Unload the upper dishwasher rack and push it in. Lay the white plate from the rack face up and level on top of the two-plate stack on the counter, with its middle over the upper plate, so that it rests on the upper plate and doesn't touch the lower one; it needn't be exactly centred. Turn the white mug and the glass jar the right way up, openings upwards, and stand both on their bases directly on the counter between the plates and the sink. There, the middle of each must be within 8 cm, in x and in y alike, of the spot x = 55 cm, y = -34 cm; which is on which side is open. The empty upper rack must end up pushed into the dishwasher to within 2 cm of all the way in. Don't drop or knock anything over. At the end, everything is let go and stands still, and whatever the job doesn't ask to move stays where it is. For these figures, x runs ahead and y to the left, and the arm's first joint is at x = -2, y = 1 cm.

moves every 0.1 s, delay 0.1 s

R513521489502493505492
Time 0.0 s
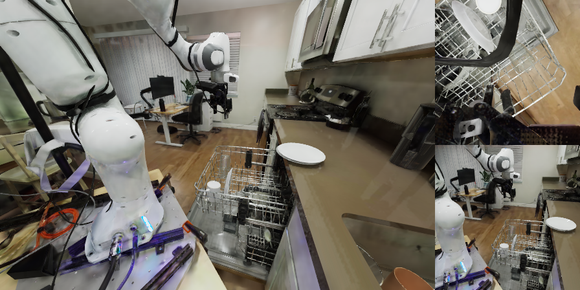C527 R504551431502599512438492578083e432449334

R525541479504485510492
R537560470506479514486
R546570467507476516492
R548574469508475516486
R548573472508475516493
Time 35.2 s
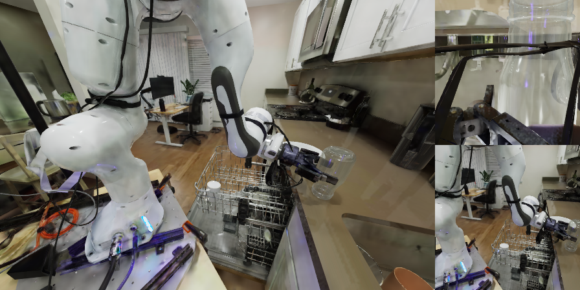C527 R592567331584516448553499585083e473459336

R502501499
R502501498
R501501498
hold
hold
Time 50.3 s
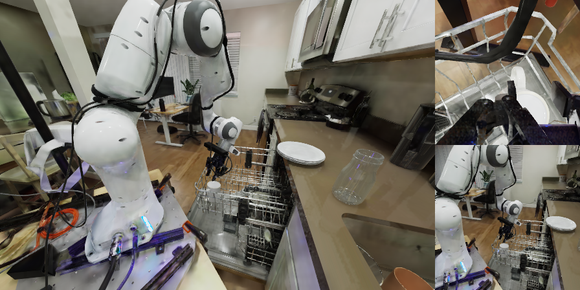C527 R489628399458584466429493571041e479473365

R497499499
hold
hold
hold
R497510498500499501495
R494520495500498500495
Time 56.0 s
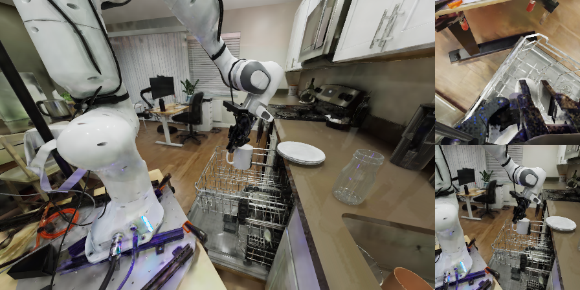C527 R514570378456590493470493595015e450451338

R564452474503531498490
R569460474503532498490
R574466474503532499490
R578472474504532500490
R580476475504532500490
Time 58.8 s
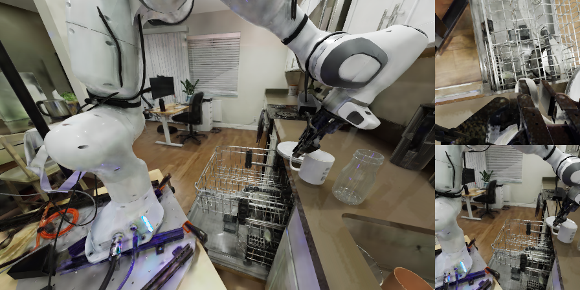C527 R570564356474593527542486590015e475460333

hold
hold
hold
hold
hold
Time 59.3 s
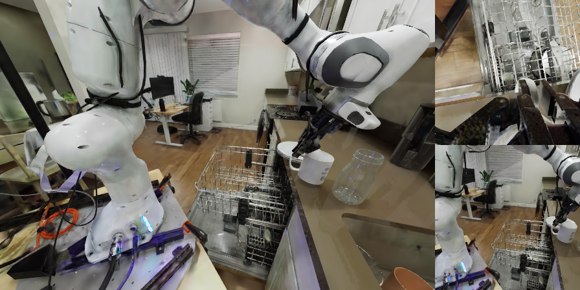C527 R570563356473592527542486590015e475460333

R501503500
R502506500
R502507500
R503508499
R504509499500500498490
R505508499
R505509500
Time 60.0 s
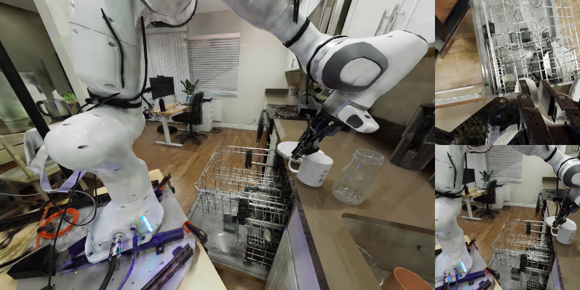C527 R570565356471592527542487590015e476461334

R506511500
R506511500500500497490
R505512500500500497490
R505513500500499497490
R505511500500499496490
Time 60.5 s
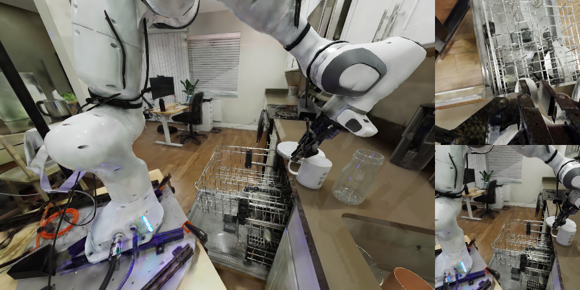C527 R570568356471592527543487589015e477462334

R504513500500499496490
R503516500500499497490
R502516500
R502518500
R501521500
R501522500
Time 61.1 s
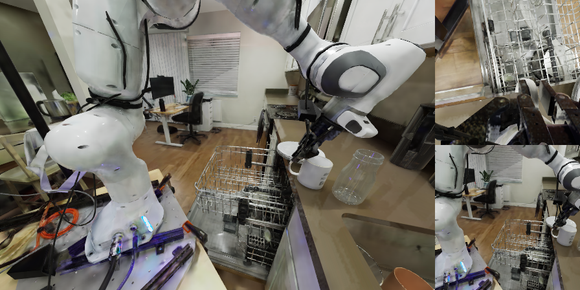C527 R571569356472592528543486589015e478462334

R500500500500500500490
R500500500
hold
hold
R500500500500500500514
hold
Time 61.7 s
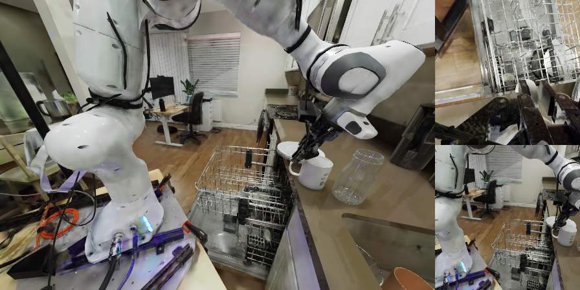C527 R571569356472592528543486589015e478462334

R500499500500500500520
R498500500500500500513
R497502499496501495507
R497504499493501489500
R497504499488501482500
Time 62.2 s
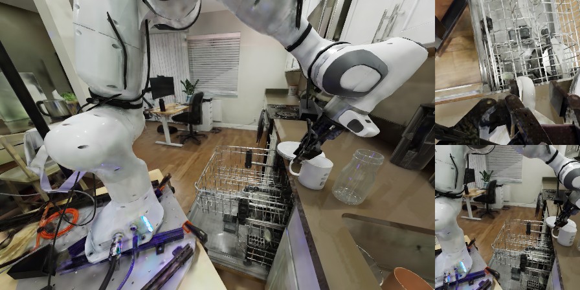C527 R572568357472592528543486589035e478462334

R492505499485501478500
R487504499484501476500
R484503498484501475500
R483503497484501475500
R483503496484501475500
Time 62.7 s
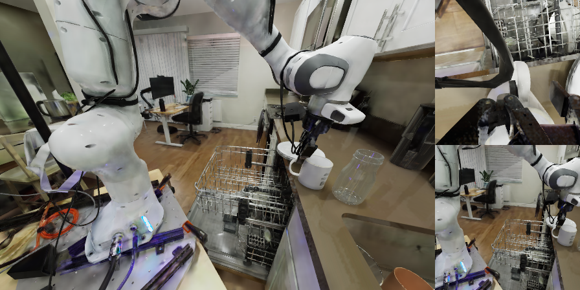C527 R575569357498599512542490590038e467456335

R484503498485500475500
R484503500486500475500
R485503501487499475500
R484502503487499475500
R484502505488498475500
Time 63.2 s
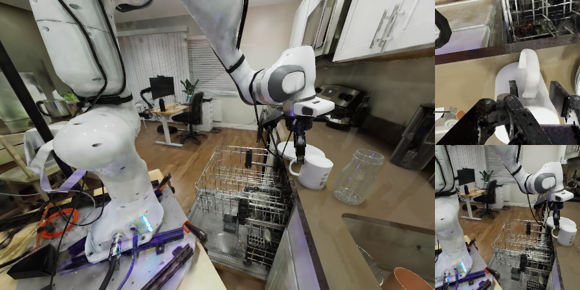C527 R575569354527596490543497590038e457452335

R484503508489498476500
R485505511490497476500
R486507512491497477500
R487512513492496477500
R487516512492496478500
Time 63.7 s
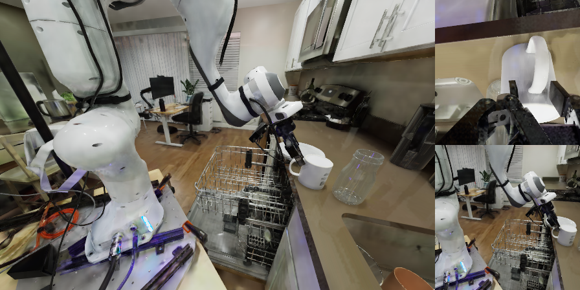C527 R576569352555578472544501590038e455452335

R488521510491497478500
R490526511491497479500
R490529512491496480500
R490529512492495483500
R490528511493495487500
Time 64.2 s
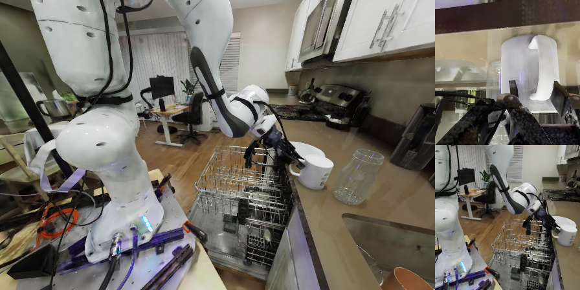C527 R577572352576553462545499589038e458453338

R488524511496495493500
R488523510496495495500
R487521509496495494500
R487522508495495493500
R486524508494495493500
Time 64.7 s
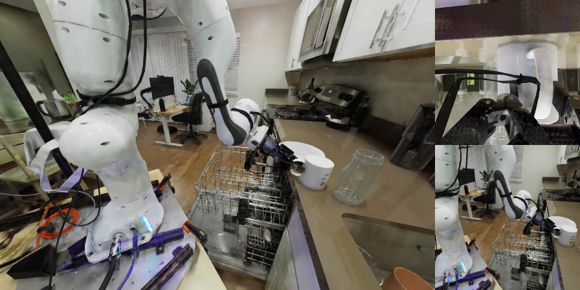C527 R579575352583538459545498589038e465456343

R486525508495496495500
R485523509497495499500
R485520509498495502500
R486516509499495503500
R487513509499495503500
